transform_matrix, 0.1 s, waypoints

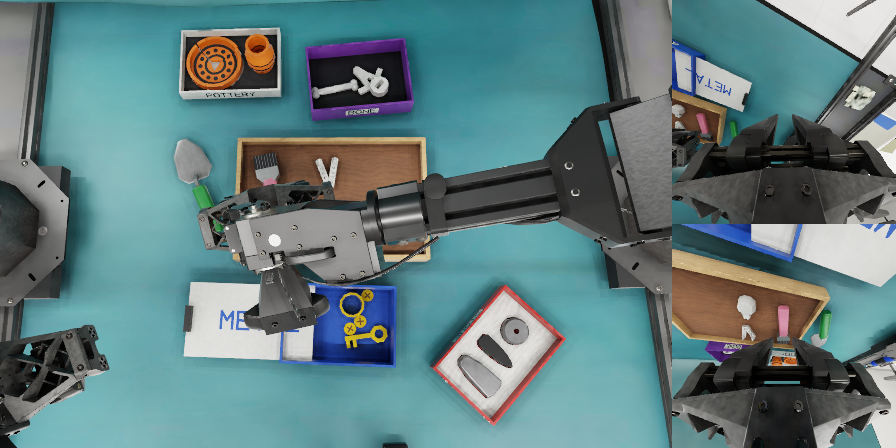R 18 77 80, 36 7 -93, -20 98 0, 32. L -179 287 153, 0 -1 -100, -41 91 -1, 24. Camera -128 -3 673, 20 0 -98, -2 -100 0
right matrix: -0.910 -0.196 0.365 0.018 -0.182 0.981 0.073 0.077 -0.372 0.000 -0.928 0.080; gripper: 0.032
left matrix: -0.910 -0.415 -0.001 -0.179 -0.415 0.910 -0.009 0.287 0.005 -0.008 -1.000 0.153; gripper: 0.024

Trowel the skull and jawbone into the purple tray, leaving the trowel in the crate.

right matrix: -0.948 -0.034 0.316 0.017 -0.019 0.998 0.052 0.036 -0.318 0.043 -0.947 0.084
left matrix: -0.811 -0.585 0.028 -0.164 -0.585 0.810 -0.021 0.280 -0.011 -0.034 -0.999 0.147; gripper: 0.028
